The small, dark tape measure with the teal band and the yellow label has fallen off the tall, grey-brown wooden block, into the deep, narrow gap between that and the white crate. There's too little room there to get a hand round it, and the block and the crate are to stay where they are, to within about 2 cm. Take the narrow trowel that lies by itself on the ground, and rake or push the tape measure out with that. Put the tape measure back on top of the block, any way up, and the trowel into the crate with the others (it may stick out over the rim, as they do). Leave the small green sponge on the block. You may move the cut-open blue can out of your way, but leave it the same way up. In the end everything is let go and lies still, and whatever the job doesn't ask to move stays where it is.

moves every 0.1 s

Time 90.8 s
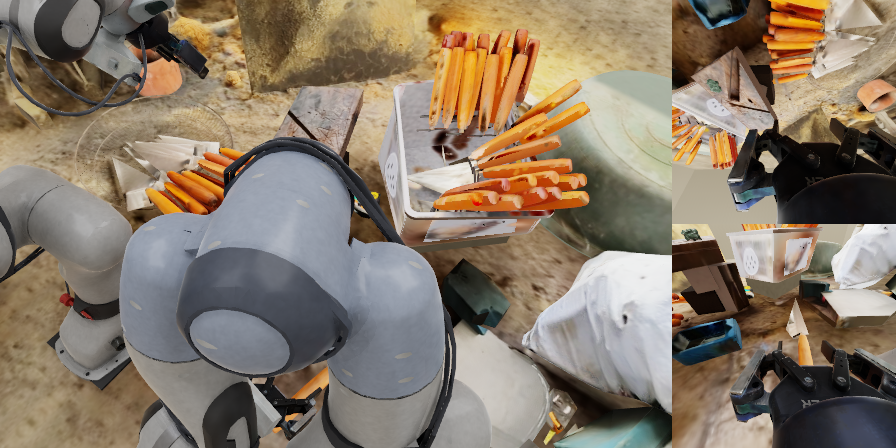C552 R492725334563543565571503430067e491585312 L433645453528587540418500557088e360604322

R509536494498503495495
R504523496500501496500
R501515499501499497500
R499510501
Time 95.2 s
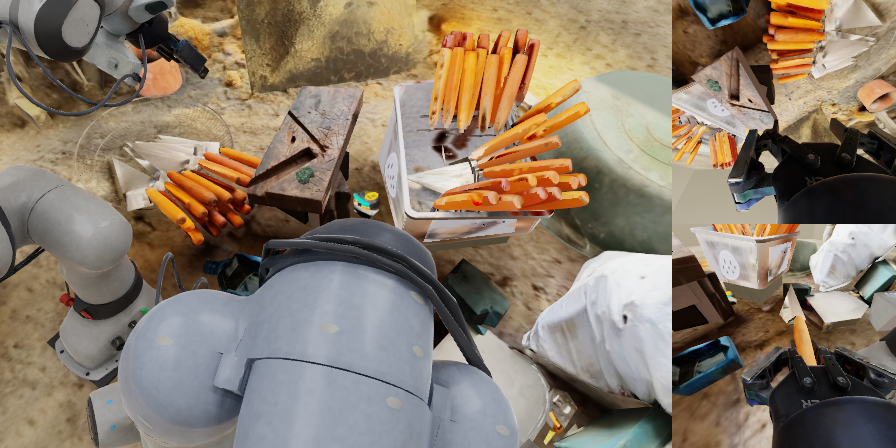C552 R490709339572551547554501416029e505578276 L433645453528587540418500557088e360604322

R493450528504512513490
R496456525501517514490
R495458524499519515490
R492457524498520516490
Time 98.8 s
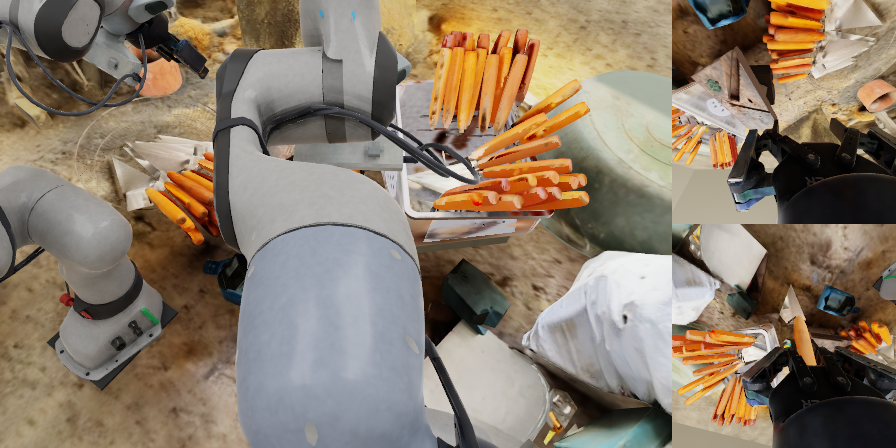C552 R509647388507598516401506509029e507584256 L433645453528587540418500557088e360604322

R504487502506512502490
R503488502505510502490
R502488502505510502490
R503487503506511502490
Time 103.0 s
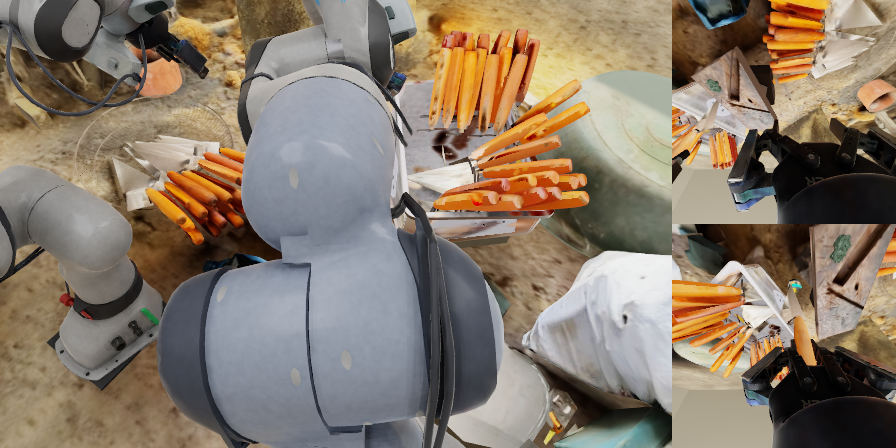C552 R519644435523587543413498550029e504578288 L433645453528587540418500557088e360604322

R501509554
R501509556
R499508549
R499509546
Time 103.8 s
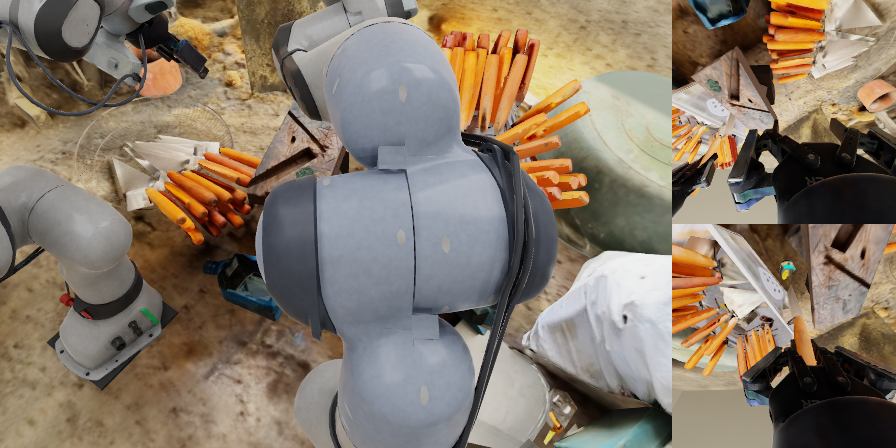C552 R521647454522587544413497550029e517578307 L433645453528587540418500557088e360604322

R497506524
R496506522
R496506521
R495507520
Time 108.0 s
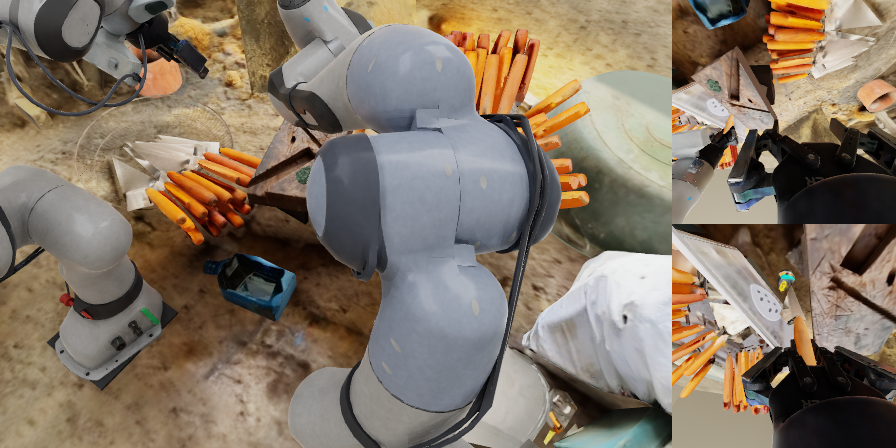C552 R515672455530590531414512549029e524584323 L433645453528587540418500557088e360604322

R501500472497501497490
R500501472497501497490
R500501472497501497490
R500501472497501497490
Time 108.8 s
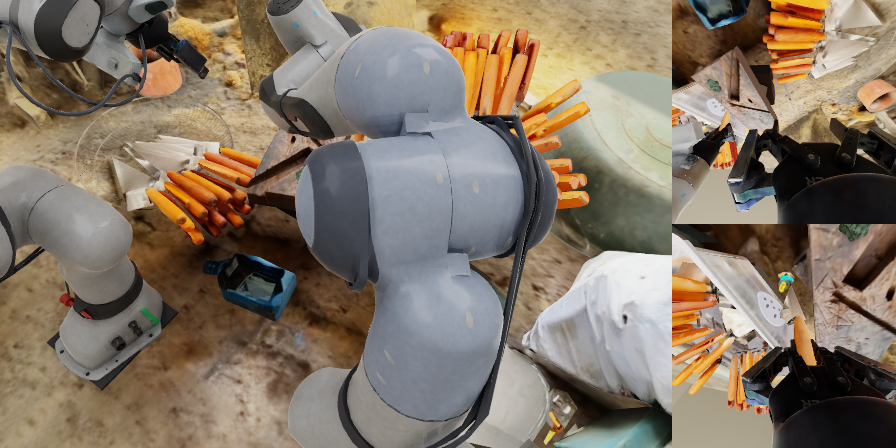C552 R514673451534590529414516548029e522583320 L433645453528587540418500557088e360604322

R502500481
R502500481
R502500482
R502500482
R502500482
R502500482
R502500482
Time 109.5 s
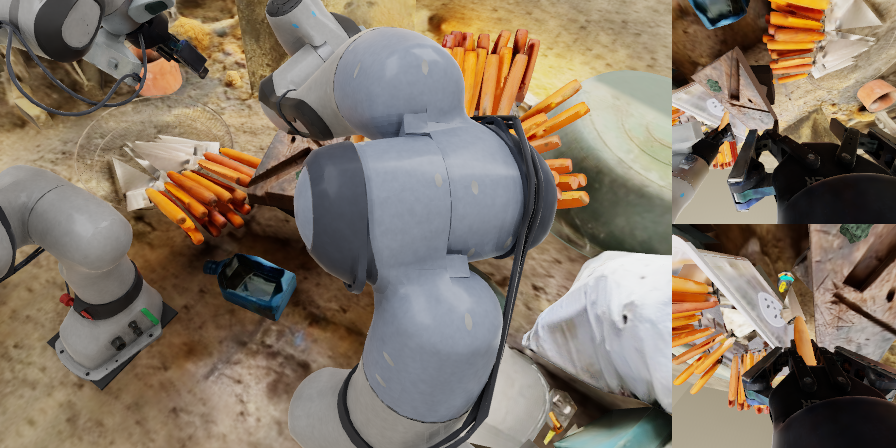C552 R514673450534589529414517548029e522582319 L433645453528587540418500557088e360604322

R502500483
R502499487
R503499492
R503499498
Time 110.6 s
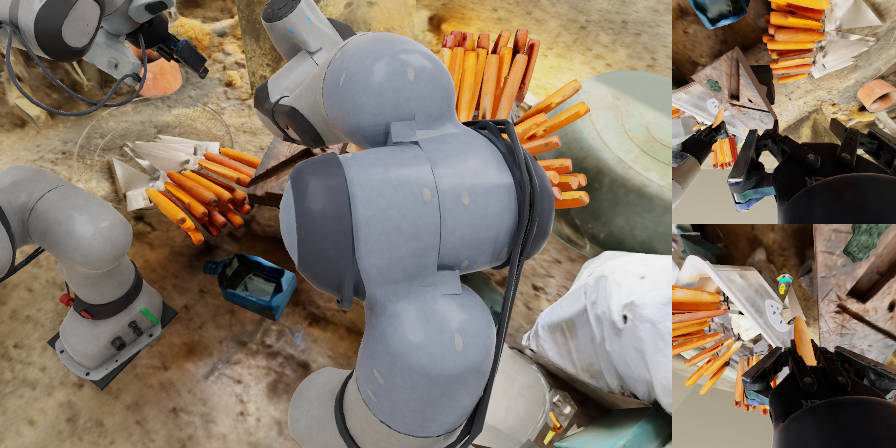C552 R514673445536589527415519550029e520581316 L433645453528587540418500557088e360604322

R501501505
R500501505
R499501505
R498501504
R498501504
R498501513
R498501522
R498501529500498500490
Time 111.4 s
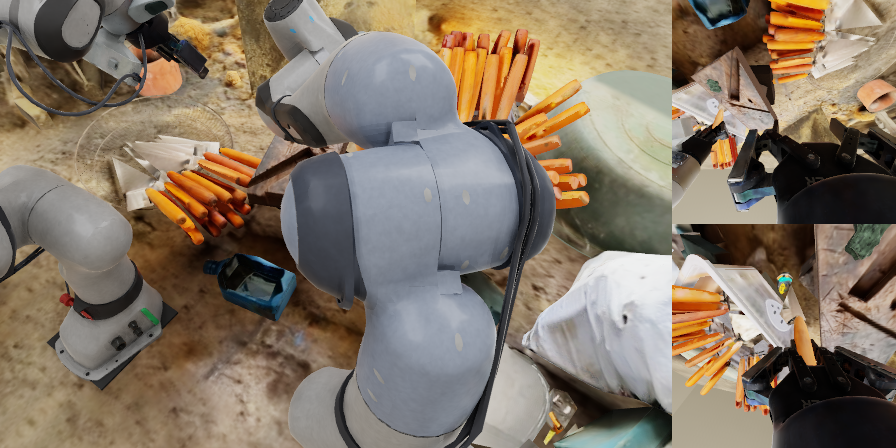C552 R515672445536589527415518550029e520581316 L433645453528587540418500557088e360604322

R498502536499498499490
R497504532499498496490
R493507526499499494490
R491508520499499493490
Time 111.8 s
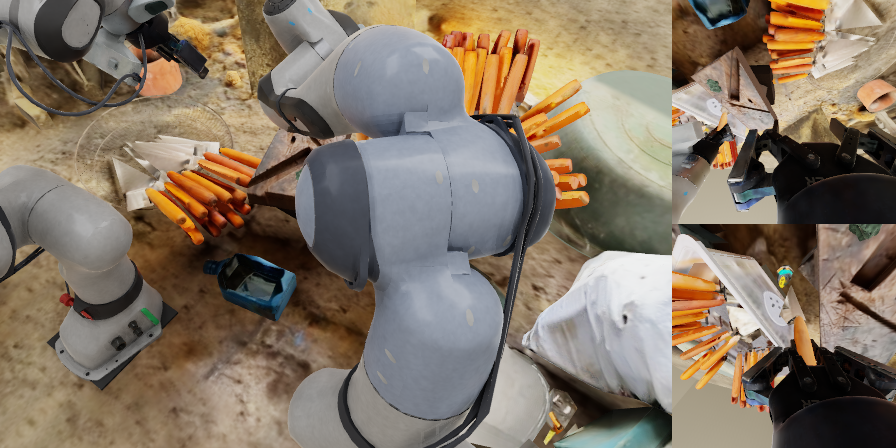C552 R515673450538588527415522548029e522583321 L433645453528587540418500557088e360604322

R491508516500500493490
R492506514501501492490
R493505514502501492490
R494505514502501491490
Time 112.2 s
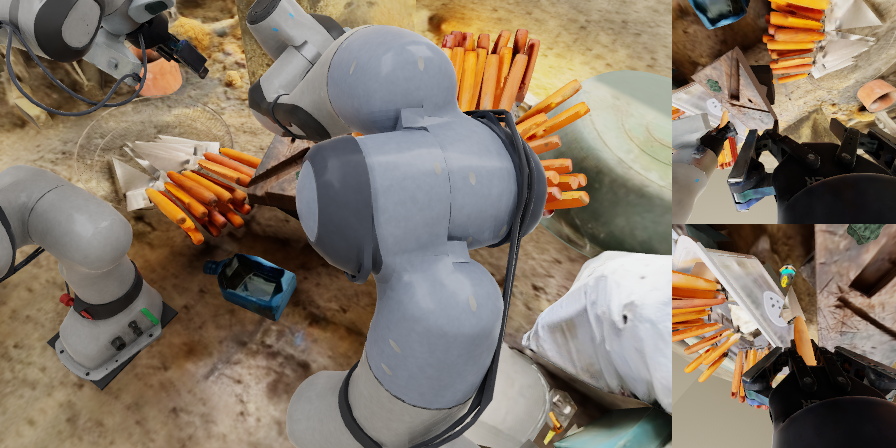C552 R513674450544586526417529547029e522584324 L433645453528587540418500557088e360604322

R494506514501501492490
R494506511501501493490
R494505508502501494490
R495504505502501495490
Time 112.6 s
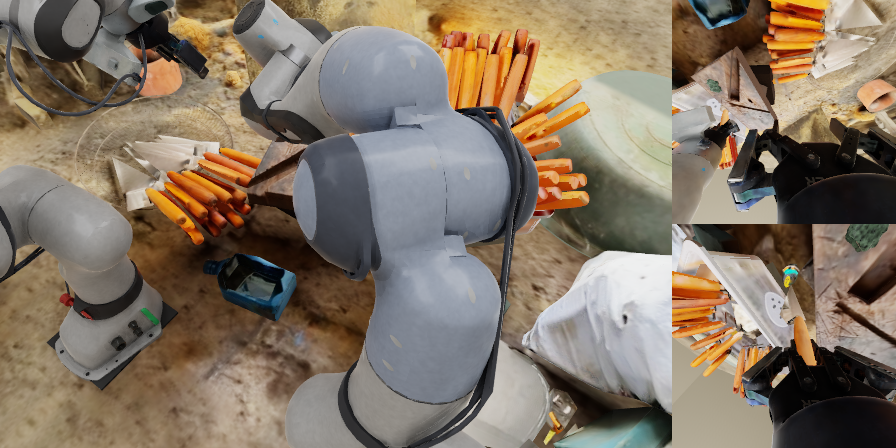C552 R512675449549583525419534547029e521585325 L433645453528587540418500557088e360604322

R496503501502501496490
R499502492502501499490
R502501483502501501490
R504499473503501502490
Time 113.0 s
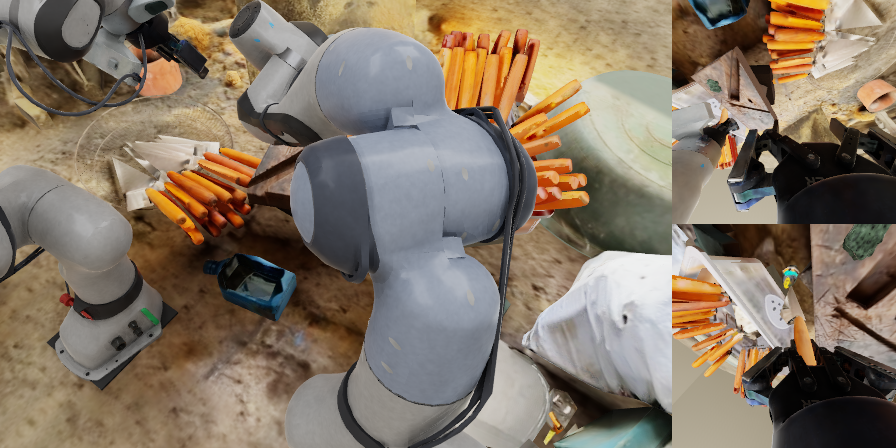C552 R511676447549583525419533547029e520584323 L433645453528587540418500557088e360604322

R505497465503501504490
R506495461502501504490
R507494459502500504490
R507494460501499504490
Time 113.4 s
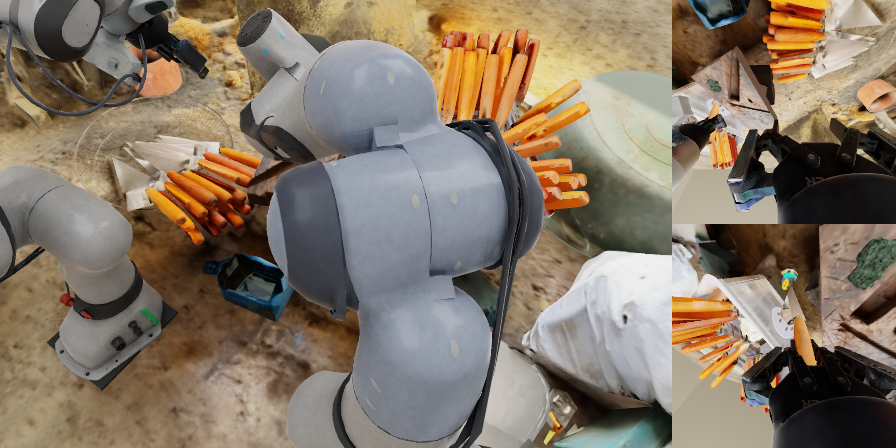C552 R513675437545586526418528550029e517580312 L433645453528587540418500557088e360604322

R507494461501498504490
R506494472
R506494475502499502490
R505494478502499502490
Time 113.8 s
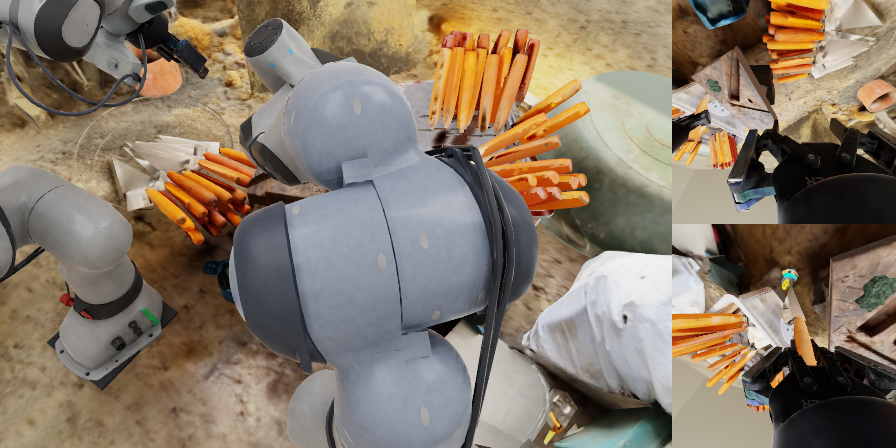C552 R514675428542587526417525550029e512577301 L433645453528587540418500557088e360604322

R504495480501498503490
R503495486
R502495488
R500495489501498501490
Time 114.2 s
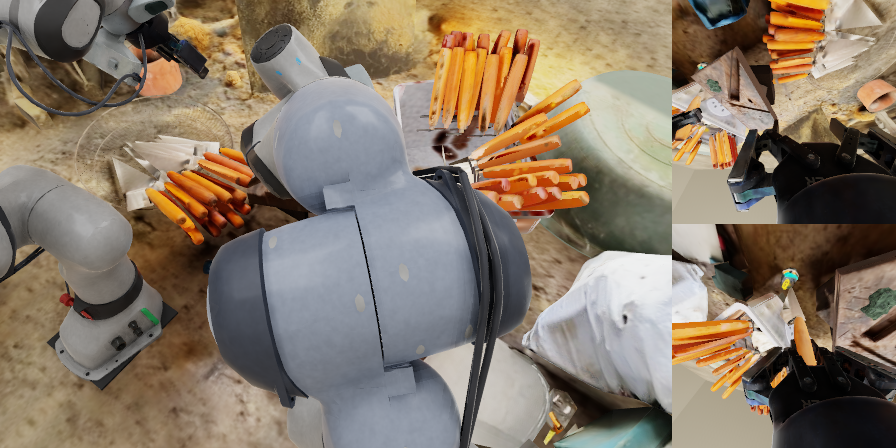C552 R516674423540588526417523550029e509577296 L433645453528587540418500557088e360604322

R499496490501498502490
R498495490501498502490
R498495490501498502490
R497495489501498502490
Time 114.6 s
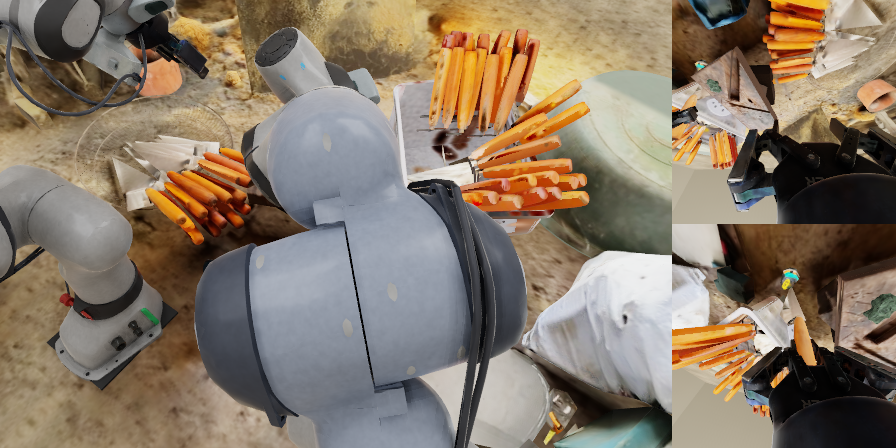C552 R517674420539589526417522551029e508577292 L433645453528587540418500557088e360604322

R496495491501497502490
R496495494501497501490
R496495497501497501490
R495496499
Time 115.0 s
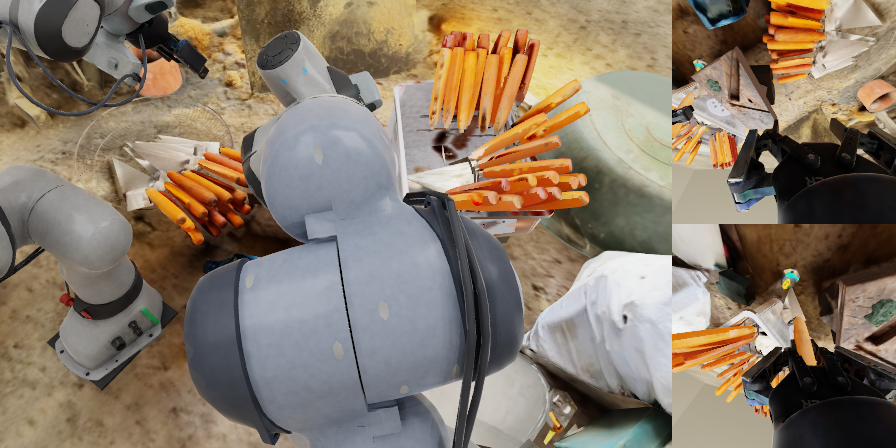C552 R517674419538589526416521550029e507577290 L433645453528587540418500557088e360604322

R495496500
R495496501
R495496501
R495496501
R495496501
R495496501
R495496501
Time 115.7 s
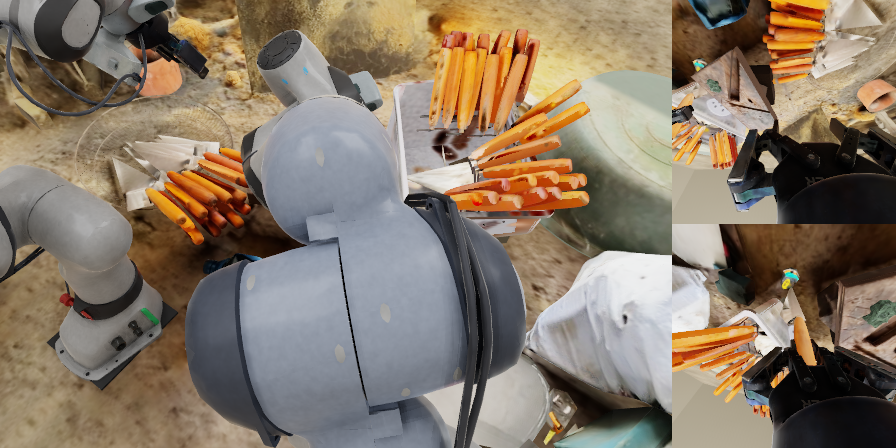C552 R517674418537589526415521549029e507577289 L433645453528587540418500557088e360604322

R496497501
R498498500
hold
hold
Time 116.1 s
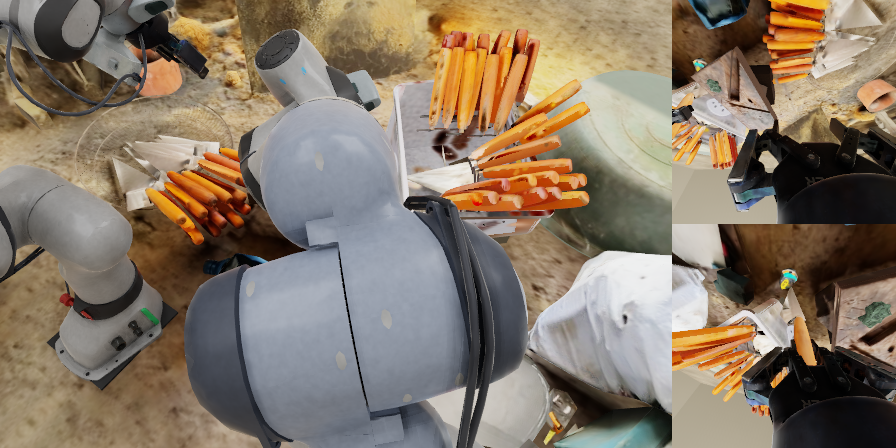C552 R516673418537589527415520548029e507577288 L433645453528587540418500557088e360604322

hold
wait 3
R499494496506499499490
R498488492511498498490
R501474494511499500490
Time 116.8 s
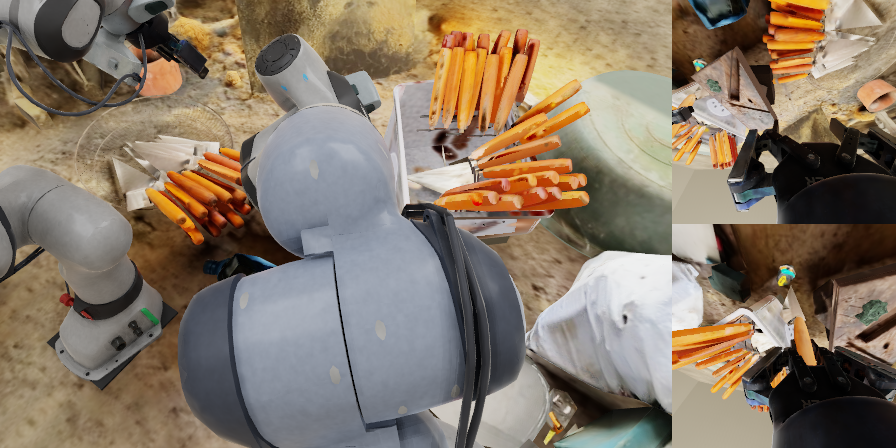C552 R515672419535588533414517548029e506577286 L433645453528587540418500557088e360604322

R505462496508500502490
R506459500505501503490
R508457508502501504490
R509459513498503506490
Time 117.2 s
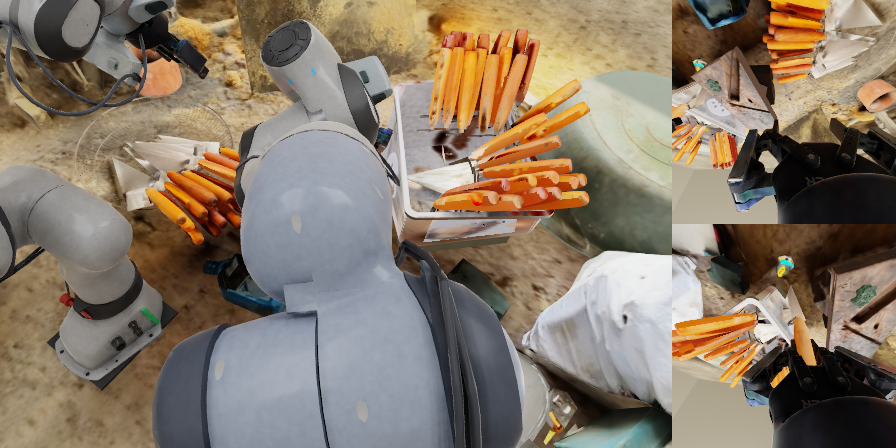C552 R517660418533586539414511549029e504578278 L433645453528587540418500557088e360604322

R509458518495503507490
R505469517495503506490
R505470519494504506490
R506472521493505507490
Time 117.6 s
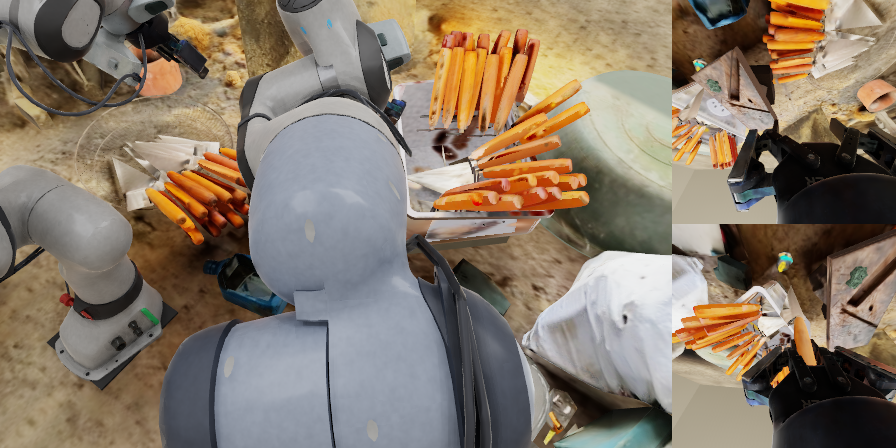C552 R521647420530588536415508552029e506578278 L433645453528587540418500557088e360604322

R508468525492506508490
R507476524493505507490
R509474526493505507490
R511473527493506507490
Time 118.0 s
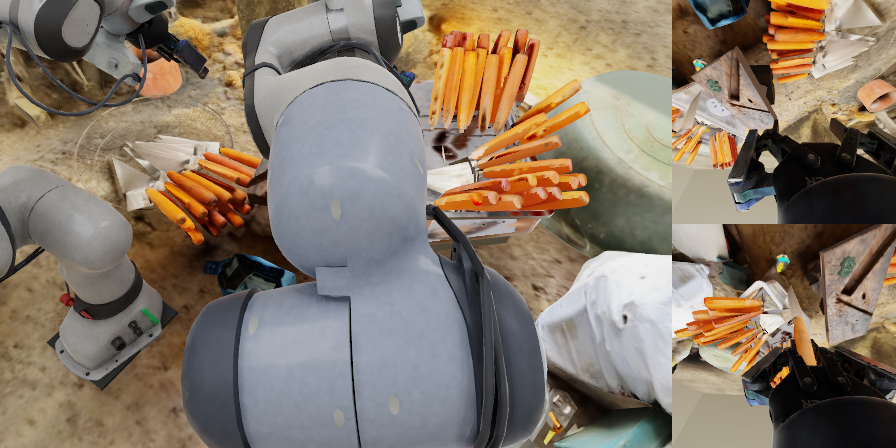C552 R523637424527591532417505556029e508577283 L433645453528587540418500557088e360604322

R513468528492507508490
R511475525493506507490
R512473526493506507490
R514472527493507508490
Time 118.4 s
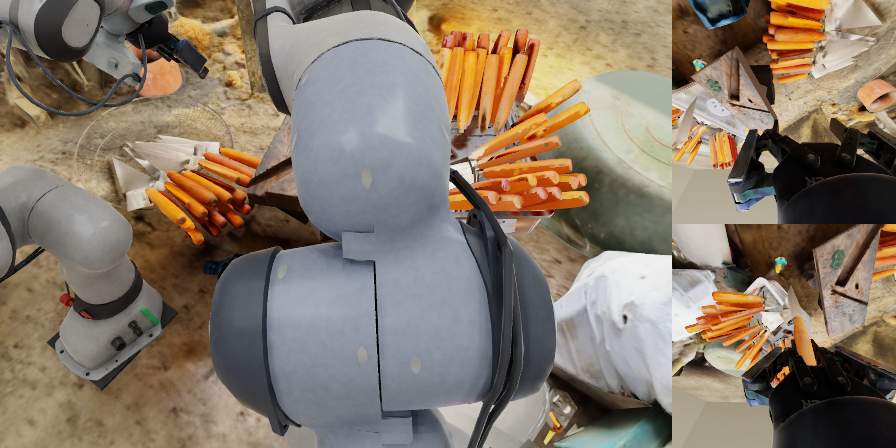C552 R525627427524593527420503560029e511576290 L433645453528587540418500557088e360604322

R516467528492508509490
R514475526494507508490
R519475526494509509490
R524476526493512510490
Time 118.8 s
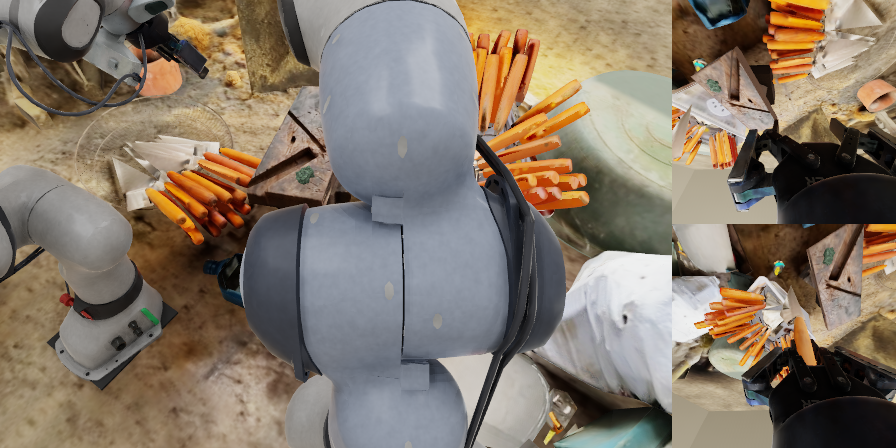C552 R529617431519596521423501563029e515577299 L433645453528587540418500557088e360604322

R526477524493514511490
R534485521494519513490
R541496517495523514490
R543507512495524514490 L510503489
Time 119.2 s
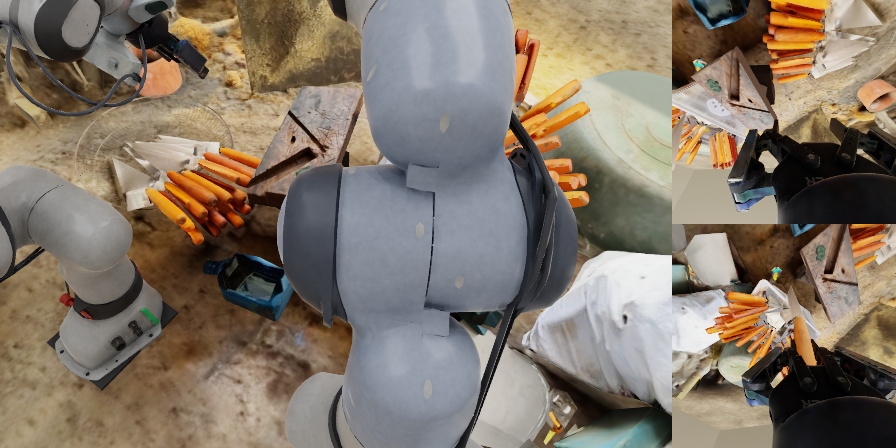C552 R537610433512598515433497574029e521578308 L433645453528587540418500557088e360604321

R541513508495523512490 L519506478500499500500
R537516506496522511490 L529509467
R525514506496517508490 L525509469
R524513504496517508490 L526510464500498498500
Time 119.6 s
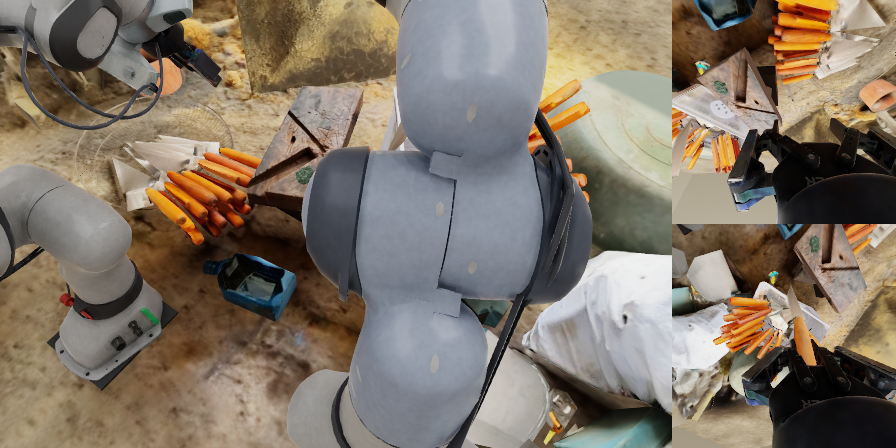C552 R547612433506599512445493583029e524580312 L440646448525588541418497557088e360604321

R526513502496518508490 L525510461500498497500
R531514502496520509490 L528511455500497496500
R527514503497516508490 L520510462499498497500
R528515503496517508490 L520510462499498497500
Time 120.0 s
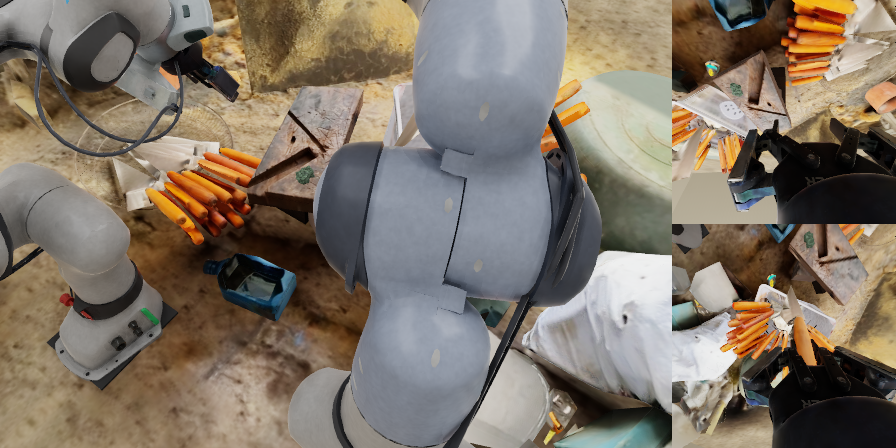C552 R554614431502599511457491590029e527580313 L449648440525587542417497556088e358607319

R529516503496518509490 L521511461499498497500
R532516503496520510490 L525512457499498497500
R527514504496516508490 L518511464499498497500
R528515504496516508490 L518511464499497497500
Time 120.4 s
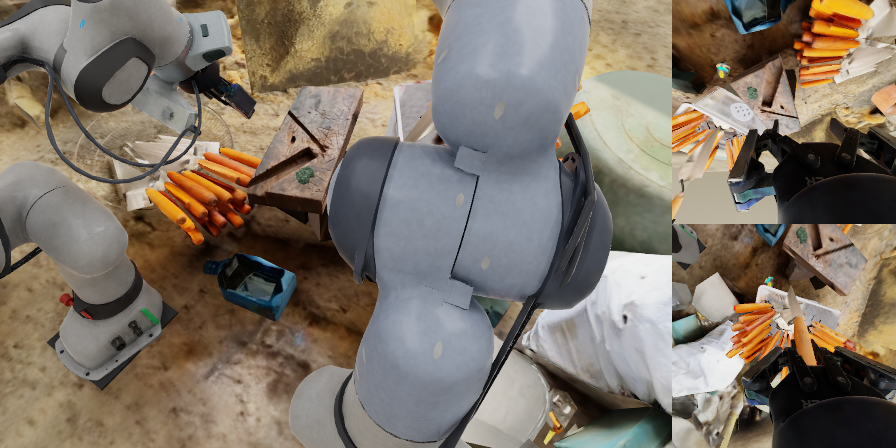C552 R561616430497599510469489594029e529581314 L457650431525587542417498555088e357609319

R529515503495517509490 L519511463499497497500
R531516502495520510490 L523512458499497498500
R527515503496516508490 L516511466499498498500
R529515503496517508490 L517511466499498498500
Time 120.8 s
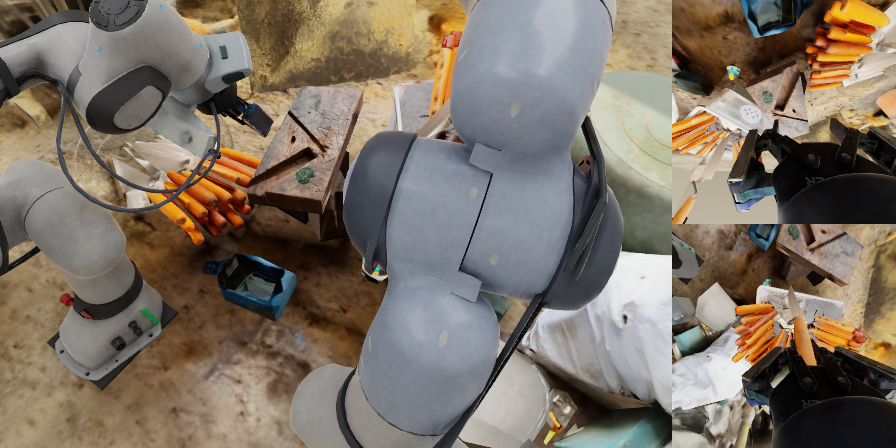C552 R568618429492599510481489598029e532582315 L464653422525587543416498554088e355610319

R529516503495518509490 L519510465499497498500
R532517502495520510490 L524511461499497498500
R526515503495516508490 L518509469499497498500
R528516503495516508490 L521509469499498498500
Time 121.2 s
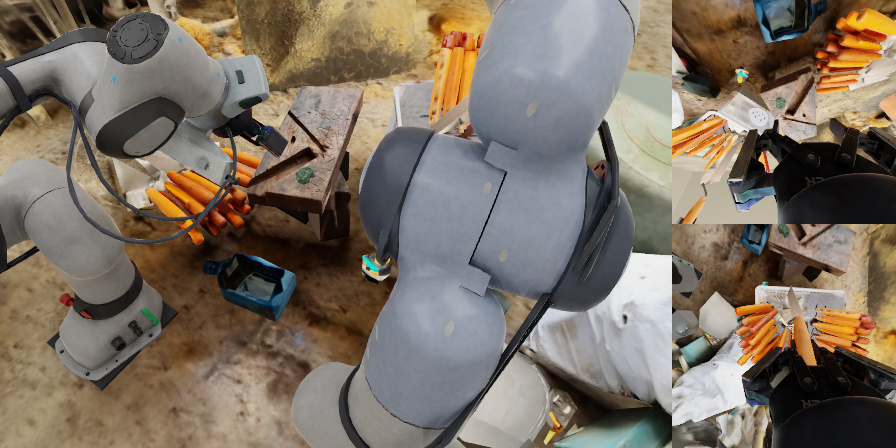C552 R575619428487599510495489599029e535583317 L470655413524586544415497553088e355611318

R529516502495517509490 L525510469498498498500
R532517501495519510490 L531512465498497498500
R527516502496516508490 L526511472497498498500e510493500
R529517502495516509490 L529514472497498498500
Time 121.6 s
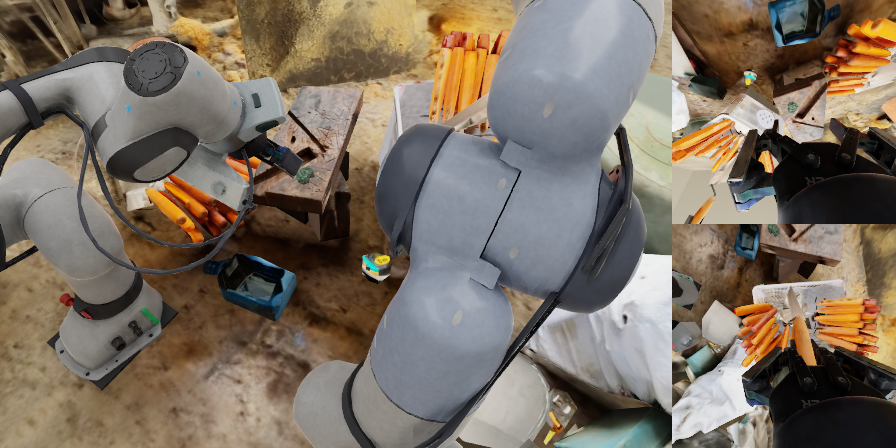C552 R582621426482598511507490599029e539584318 L477658405524586546414497551088e356611317

R529517502495517509490 L532517473497498498500
R532518501495519510490 L536519471497498498500
R527517502495516509490 L529516477497498498500
R527525502495516509490 L530519479497498499500
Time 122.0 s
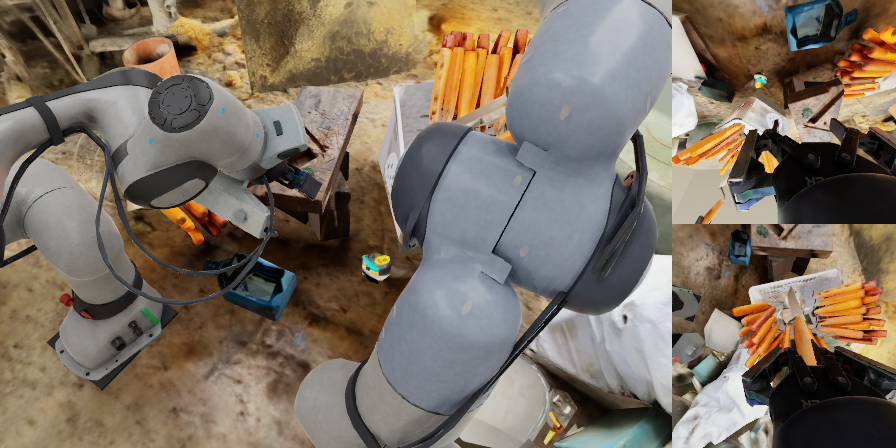C552 R589623425478597512520492598029e542586320 L485663397525585546414497551088e359608318

R526533502495516510490 L531522480497497498500
R528540502495518510490 L535526479497497498500
R523535502496515509490 L529521484497497499500
R517544503496512507490 L529524487498497499500
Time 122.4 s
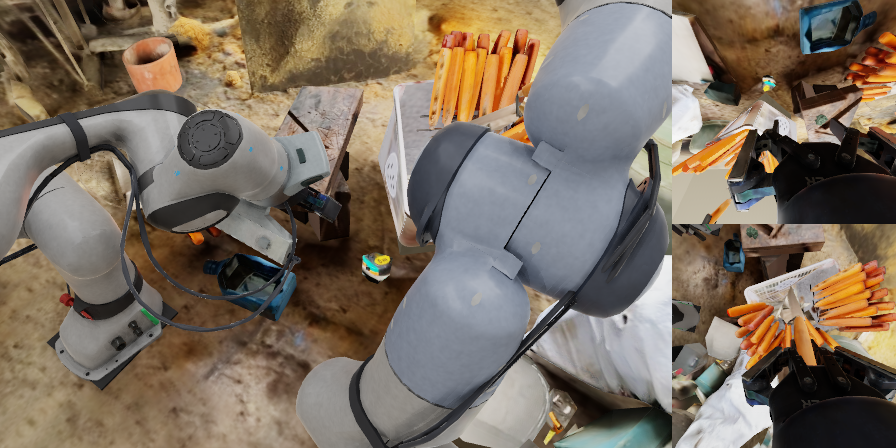C552 R595630425473595514531495595029e546587321 L492669391525585547414497550088e365605318

R509550504497509506490 L531527488498497498500
R505558504497509506490 L534533487498498498500
R502549502497507505490 L526527490497498498500
R500550500497506505490 L525530493497498498500
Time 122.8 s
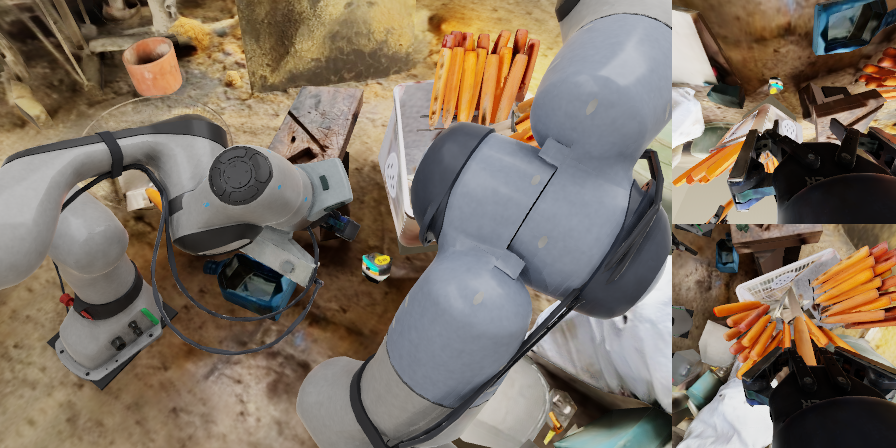C552 R596641427470594515534496594029e546588321 L500677388525584548413497550088e374602317

R499550498497505505490 L526533496497498498500
R497555498498504505490 L528539496498498498500
R498545497498503504490 L522532497497498498500
R496541496498503504490 L523533498497498498500
